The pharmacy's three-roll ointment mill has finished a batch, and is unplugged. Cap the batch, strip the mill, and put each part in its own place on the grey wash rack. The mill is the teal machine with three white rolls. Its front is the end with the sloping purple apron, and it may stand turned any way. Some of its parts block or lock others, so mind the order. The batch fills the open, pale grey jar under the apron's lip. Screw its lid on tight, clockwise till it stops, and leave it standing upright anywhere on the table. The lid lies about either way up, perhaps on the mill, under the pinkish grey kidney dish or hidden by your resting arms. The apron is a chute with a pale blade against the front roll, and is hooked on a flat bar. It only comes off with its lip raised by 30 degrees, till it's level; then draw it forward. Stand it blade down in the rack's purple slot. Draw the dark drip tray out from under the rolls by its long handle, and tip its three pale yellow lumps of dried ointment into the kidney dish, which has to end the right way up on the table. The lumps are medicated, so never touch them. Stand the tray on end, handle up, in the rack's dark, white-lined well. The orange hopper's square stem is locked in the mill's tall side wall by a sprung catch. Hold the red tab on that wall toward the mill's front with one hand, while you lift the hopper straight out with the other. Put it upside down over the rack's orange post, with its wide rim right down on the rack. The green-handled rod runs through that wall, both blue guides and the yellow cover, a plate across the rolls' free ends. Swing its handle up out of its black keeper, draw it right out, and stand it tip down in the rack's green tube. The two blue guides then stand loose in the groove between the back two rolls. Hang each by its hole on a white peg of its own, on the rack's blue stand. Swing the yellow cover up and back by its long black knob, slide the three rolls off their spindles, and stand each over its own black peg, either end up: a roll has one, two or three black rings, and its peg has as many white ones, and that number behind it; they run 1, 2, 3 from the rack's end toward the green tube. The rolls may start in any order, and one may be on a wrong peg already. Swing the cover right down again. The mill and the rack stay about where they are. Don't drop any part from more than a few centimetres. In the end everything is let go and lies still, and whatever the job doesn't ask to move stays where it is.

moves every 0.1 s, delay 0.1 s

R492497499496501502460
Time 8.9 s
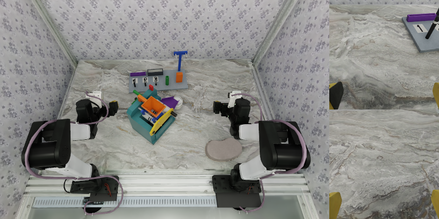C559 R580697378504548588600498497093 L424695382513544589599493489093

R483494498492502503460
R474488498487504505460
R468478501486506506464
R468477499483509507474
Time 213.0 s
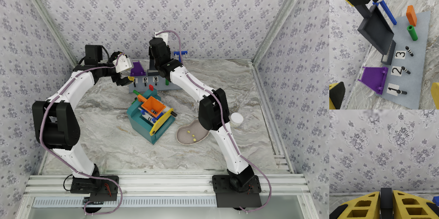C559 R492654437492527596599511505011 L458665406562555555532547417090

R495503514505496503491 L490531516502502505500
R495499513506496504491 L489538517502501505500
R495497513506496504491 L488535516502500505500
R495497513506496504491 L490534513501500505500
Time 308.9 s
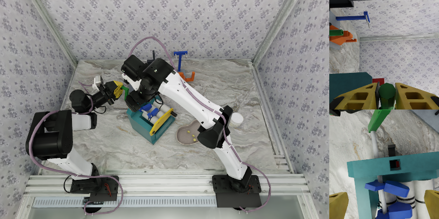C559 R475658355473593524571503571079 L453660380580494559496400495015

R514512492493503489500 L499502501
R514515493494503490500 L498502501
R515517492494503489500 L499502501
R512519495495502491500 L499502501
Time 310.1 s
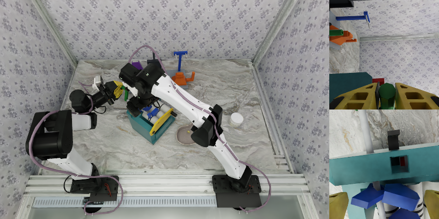C559 R476671355484597516572501570079 L453660380580494559496400495015

R509485499502502501500 L498502501
R511485499 L498502501
R512485498 L499502501
R512486497 L499502501
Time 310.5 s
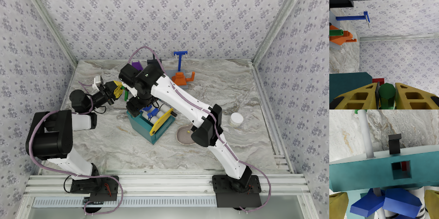C559 R475671355482597517572501570079 L453660380580494559496400495015

R511487498 L499502501
R509493498 L499502501
R507501499 L499502501
R505506498498501497500 L499502501
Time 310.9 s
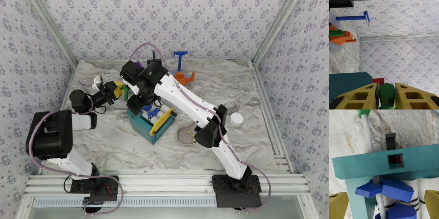C559 R477666355480596520572501569079 L453660380580494559496400495015

R504506498498501497500 L499502501
R502504499 L498502501
R501504500 L499502501
R499503501 L499502501
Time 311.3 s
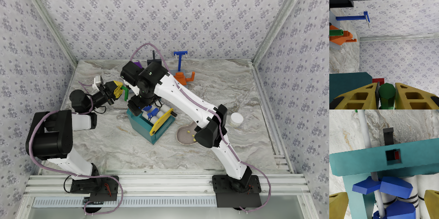C559 R478666354483597519573500568079 L453660380580494559496400495015

R498503502 L498502501
R497502502 L499502501
R497503502 L499502501
R497503502 L499502501
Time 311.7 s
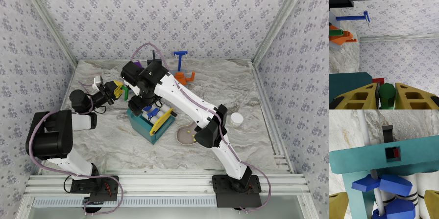C559 R478665354482596519573500568079 L453660380580494559496400495015

R498506501 L499502501
R499508500 L499502501
R500507500 L499502501
R501506499 L499502501
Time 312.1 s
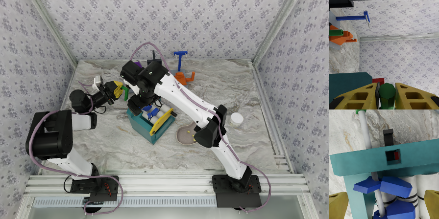C559 R477665354482596519573500568079 L453660380580494559496400495015

R501506499 L499502501
R501508500 L499502501
R500510501 L498502501
R499510502 L499502501
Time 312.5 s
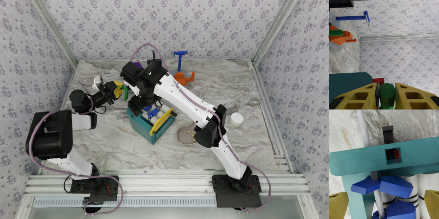C559 R478668354485597517573499568079 L453660380580494559496400495015

R496507504 L499502501
R494501506503500505500 L499502501
R493497506504500506500 L499502501
R493491506505500507500 L499502501
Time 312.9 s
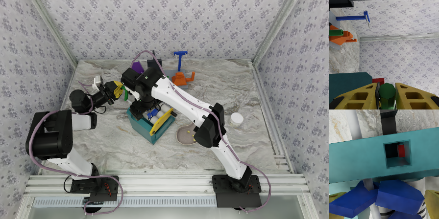C559 R479676353489598514573498568079 L453660380580494559496400495015

R493486506505500508500 L499502501
R493486504504500508500 L499502501
R492489504504500508500 L499502501
R492489504503500508500 L498502501
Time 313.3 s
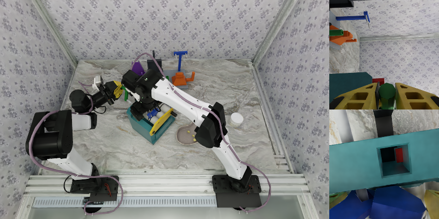C559 R479677354490598516573496568079 L453660380580494559496400495015

R491489503503499508500 L498502501
R492489503502499507500 L499502501
R492489503502499507500 L499502501
R492489503502499507500 L499502501
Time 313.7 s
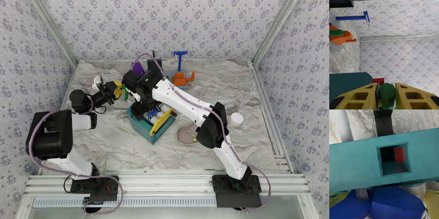C559 R479677354489598517573497568079 L453660380580494559496400495015

R492489503502500507500 L499502501
R492489504502500507500 L499502501
R493489503502500506500 L499502501
R495490501502499505500 L499502501
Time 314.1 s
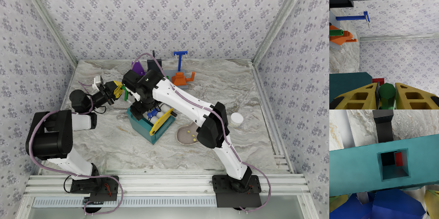C559 R478677356486597518573498568079 L453660380580494559496400495015

R499491499501499503500 L499502501
R500491498 L499502501
R500491498 L499502501
R501493499 L499502501
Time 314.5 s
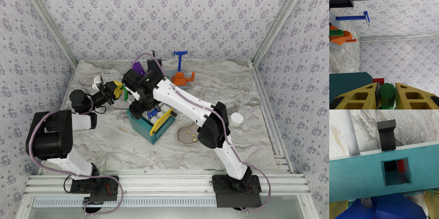C559 R477677356484597519573499568079 L453660380580494559496400495015

R502494499 L499502501
R502495500 L499502501
R502497500 L499502501
R502499500 L499502501
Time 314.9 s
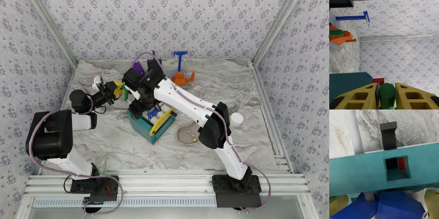C559 R477675355482597519573500568079 L453660380580494559496400495015

L499502501
L499502501
L499502501
L499502501
R501499500500500499495 L499502501
R501499500500500499495 L499502501
R500500500500500500493 L499502501
R501503500499500499493 L499502501
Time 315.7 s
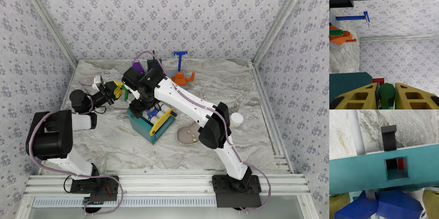C559 R477674356481596519573500568073 L453660380580494559496400495015

R501504499499500499493 L499502501
R501503499499500499493 L499502501
R501503500499501499493 L498502501
R501503500500501499495 L499502501
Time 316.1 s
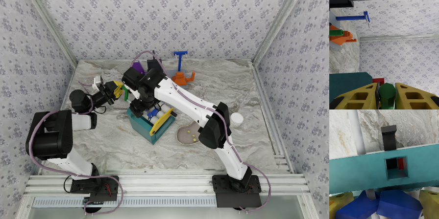C559 R477674355482596519573500568067 L453660380580494559496400495015

R501503500499500499495 L499502501
R501503500499500499506 L499502501
R501503500 L498502501
R500503500 L499502501
R500503500 L499502501
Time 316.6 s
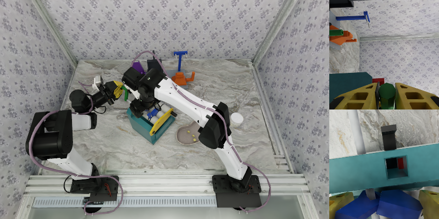C559 R477674355482597519573500568067 L453660380580494559496400495015

R500503500 L499502501
R498503501 L499502501
R498503502 L499502501
R498503502 L499502501
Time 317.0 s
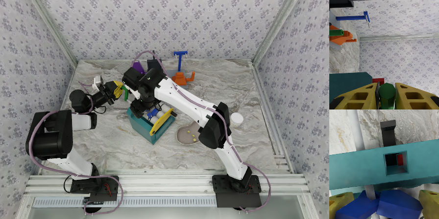C559 R477674355483597518573500568067 L453660380580494559496400495015

R498503502 L499502501
R498503501 L499502501
R499503501 L499502501
R499503501 L499502501
R499503501 L499502501
R499503500 L499502501
R500502500500498500500 L499502501
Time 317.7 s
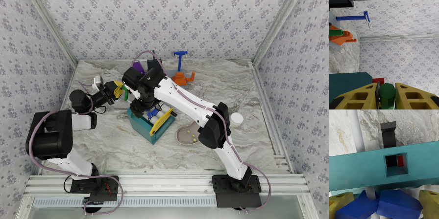C559 R477674355482597518573500568067 L453660380580494559496400495015

R501502499500496500500 L499502501
R501502499500493500500 L499502501
R502502499500492500500 L499502501
R502502498500491499500 L499502501
